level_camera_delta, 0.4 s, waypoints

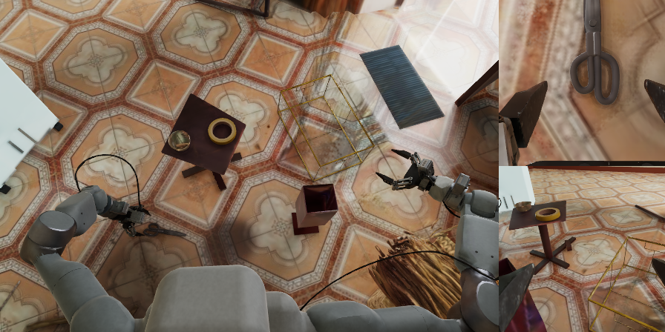R 442 1049 473, -76 25 60, 62 -1 79, 101. L -411 1450 360, 42 91 -7, -19 1 -98, 84. Camera 1511, 1 92 40, 100 -1 0

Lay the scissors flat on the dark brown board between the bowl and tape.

R500500500 L510547496500500500499
